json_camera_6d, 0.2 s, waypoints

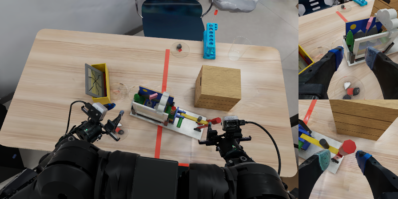R 234 85 742, -7 -52 85, 100 -7 4, 39. L -108 33 729, 61 -53 59, 76 59 -26, 33. Camera 863, 0 -39 -92
{"right": {"position": [0.234, 0.085, 0.742], "rotation": [-0.042, -0.852, -0.522, 0.996, -0.074, 0.041], "gripper": 0.039}, "left": {"position": [-0.108, 0.033, 0.729], "rotation": [0.211, -0.609, -0.764, 0.765, 0.590, -0.259], "gripper": 0.033}}

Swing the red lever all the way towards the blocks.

{"right": {"position": [0.237, 0.079, 0.745], "rotation": [-0.048, -0.844, -0.535, 0.997, -0.074, 0.026], "gripper": 0.038}, "left": {"position": [-0.123, 0.037, 0.733], "rotation": [0.210, -0.586, -0.783, 0.742, 0.617, -0.263], "gripper": 0.034}}
